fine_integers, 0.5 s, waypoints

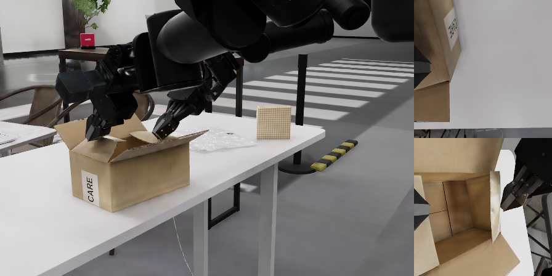R 423 208 124, 19 73 -66, 97 -25 0, 0. L 454 366 146, 64 -4 -77, 77 -5 64, 0. Camera -291 961 373, 59 -77 -25, -79 -61 0
42273,20822,12418,-19605,-15189,-8811,0,45361,36610,14555,18737,17493,6398,0

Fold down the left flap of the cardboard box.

42246,20703,12224,-19656,-15194,-8728,0,45437,34658,12489,18690,17378,6344,0
